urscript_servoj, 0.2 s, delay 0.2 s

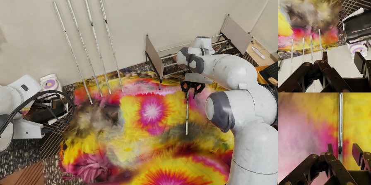R joints 1 44 0 -84 3 104 6, 603 -277 50, -41 4 -91, 12 99 -1, 39. L joints -13 -64 19 -160 21 124 -9, 354 359 373, 47 -1 -88, -1 100 -2, 50. Camera -2 -3 1009, 55 2 -84, 1 -100 -1
servoj([0.0114, 0.7629, 0.0063, -1.4684, 0.0555, 1.8087, 0.1086]) # right
rq_move(144) # right
servoj([-0.2227, -1.1250, 0.3320, -2.7910, 0.3606, 2.1728, -0.1598]) # left
rq_move(111) # left

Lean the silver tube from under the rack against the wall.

servoj([0.0072, 0.7837, 0.0104, -1.4432, 0.0746, 1.7946, 0.1228]) # right
rq_move(145) # right
servoj([-0.2230, -1.1583, 0.3400, -2.7946, 0.3508, 2.1507, -0.1481]) # left
rq_move(110) # left
